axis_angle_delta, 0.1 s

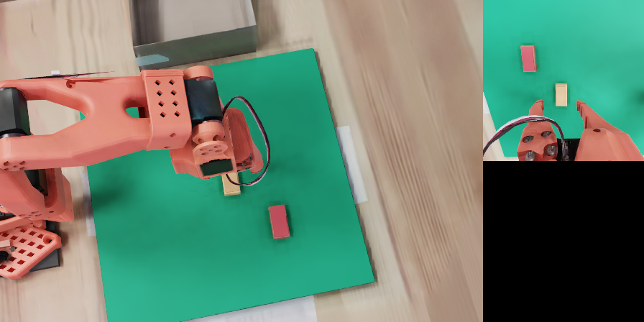R 197 -1 46, 3 0 -100, -100 5 -3, 37. Camera 173 -204 664, 6 32 -95, 98 -19 0

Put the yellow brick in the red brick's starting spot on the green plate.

position: 0.1 0.1 -1.8; rotation: 0.00 -1.00 0.07 1.3; gripper: 3.9
